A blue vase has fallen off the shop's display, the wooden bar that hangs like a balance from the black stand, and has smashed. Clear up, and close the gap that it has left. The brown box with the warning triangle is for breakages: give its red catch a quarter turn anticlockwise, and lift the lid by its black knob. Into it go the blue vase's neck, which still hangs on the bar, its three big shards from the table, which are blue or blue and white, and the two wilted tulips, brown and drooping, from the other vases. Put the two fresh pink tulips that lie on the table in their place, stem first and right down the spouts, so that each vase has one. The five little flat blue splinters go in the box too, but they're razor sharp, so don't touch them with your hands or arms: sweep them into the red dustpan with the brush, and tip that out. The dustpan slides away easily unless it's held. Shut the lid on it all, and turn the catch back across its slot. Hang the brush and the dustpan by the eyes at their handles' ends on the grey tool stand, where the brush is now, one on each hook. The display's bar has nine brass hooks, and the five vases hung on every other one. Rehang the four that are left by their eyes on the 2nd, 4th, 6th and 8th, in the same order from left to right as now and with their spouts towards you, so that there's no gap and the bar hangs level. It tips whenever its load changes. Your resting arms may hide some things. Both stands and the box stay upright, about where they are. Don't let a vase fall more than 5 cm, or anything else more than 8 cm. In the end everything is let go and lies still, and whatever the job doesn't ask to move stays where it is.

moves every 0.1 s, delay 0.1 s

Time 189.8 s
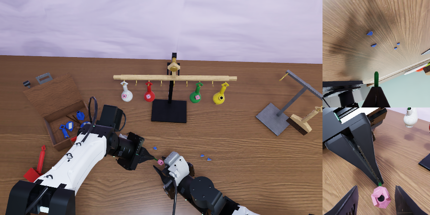C561 R502679301432530567571500571036 L499687307573568496538464585003

R502501502500501500464
R500501500500500500485
R500501500500500500485
R500500500500500500485
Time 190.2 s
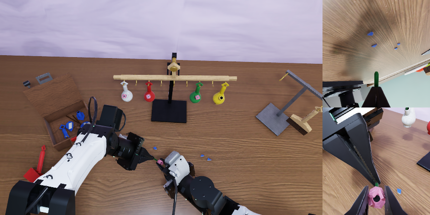C561 R503679302433530568571500570015 L499687306573569496539464585003

hold
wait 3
L500500500500500500523
L500500500500500500523
L500500500500500500516
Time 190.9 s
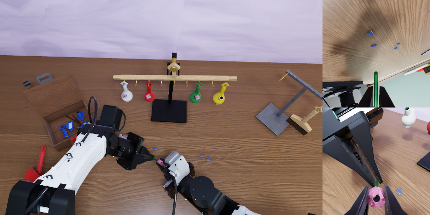C561 R503679302433530568571500570015 L499687307573569496539464585025

hold
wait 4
L492493499
L484485499
L476478499500501501500
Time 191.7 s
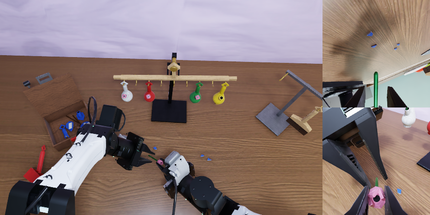C561 R503679302433530568571500570015 L497686306572569496538465586025

L474472500503502501500
L473475496507505506500
L472481490510507511500
R512497508498505500490 L472488487512508516500
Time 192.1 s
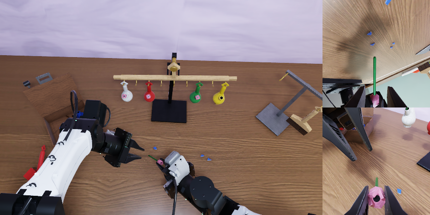C561 R503679302433530568571500570015 L489679307570571500539461584025

R523494516496511499490 L472493488514509519500
R533490523495516498490 L474497490513508520500
R538488526494518498490 L475501491512508519500
R535493524493517498490 L477505491509506517500
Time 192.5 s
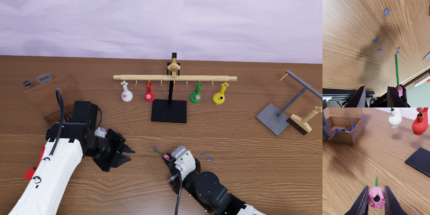C561 R510675307441531575578501562015 L482675305559581508550456574025

R537498524491518497490 L477506491508506516500
R538500523490518496490 L477504492509506517500
R537499521491518496490 L479503494509505516500
R538496522491518497490 L478502494510505516500
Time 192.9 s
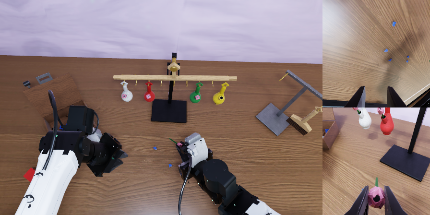C561 R521672315455537581588502548015 L476674302548587515559456567025

R539496522491519497490 L477503494510506516500
R537497521491518497490 L479503496510506515500
R538496520491518497490 L478502497511506516500
R539495520491518497490 L477501497511506517500
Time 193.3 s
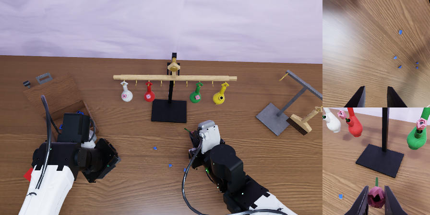C561 R531669323470543585595503532015 L471674299538590521567457560025

R538495519492518497490 L478501498511505516500
R539495519492518497490 L477500500511505516500
R539497519491519497490 L477500500512505517500
R538500519491518497490 L478500501511505516500
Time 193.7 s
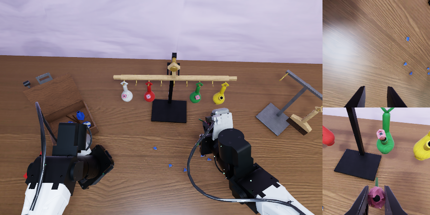C561 R542664330485547587599503516015 L466674297527592529575461553025

R538501520491518497490 L477499501512506517500
R539501520490518497490 L475498501513506518500
R532501516491516497490 L478498502512505516500
R523499516493511498490 L476497502513505518500
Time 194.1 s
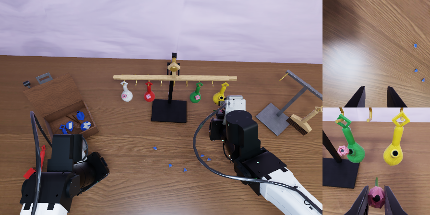C561 R553661338500553585600501499015 L461673295518590539582465545025

R515499515495508498490 L474496502514506520500
R511502511496505498490 L470495501516506522500
R508503505496504499490 L469493500517507523500
R506505500497503499490 L469492501517507523500
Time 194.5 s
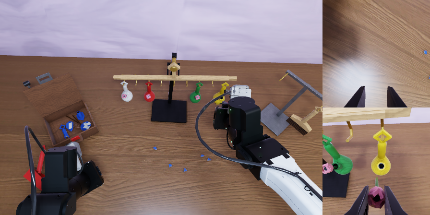C561 R555660341504555584600500495015 L454672292506586551589472536025

R505504500497503499490 L469492502517507524500
R504504501498503499490 L477493505512506518500
R504504501498503499490 L479492506511506517500
R504503501 L481491507511506516500
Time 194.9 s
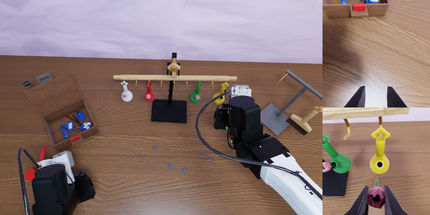C561 R556660341505556583600500494015 L448671290496578563594482529025

R504502500 L481493505511505516500
R502500500 L487493505509505513500
L489490507509505512500
L489491507508504511500
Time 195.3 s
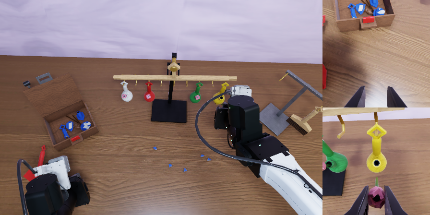C561 R557661341507557582600499492015 L444671289490572569596490525025

L488492506508504511500
L488491506508504510500
L489491506509505510500
L492491507508505509500
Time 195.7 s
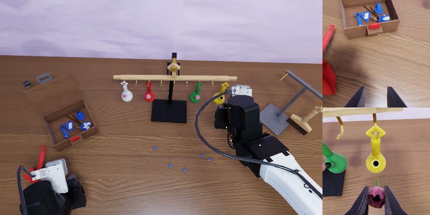C561 R557661341507557582600499492015 L440670288485567572597496524025

L496492508506505507500
L498491509504504505500
L498492509504503504500
L498492508504502503500
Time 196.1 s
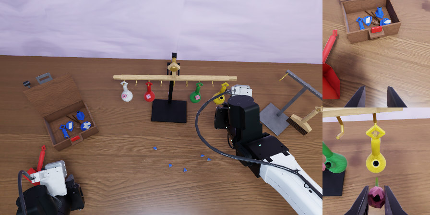C561 R557661341507557582600499492015 L440670288485565574598498521025

L497492508504502503500
L497494507503501503500
L498496505
L499498503
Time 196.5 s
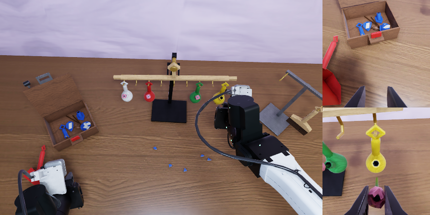C561 R557661341507557582600499492015 L439668290485563576598500520025

hold
hold
hold
hold
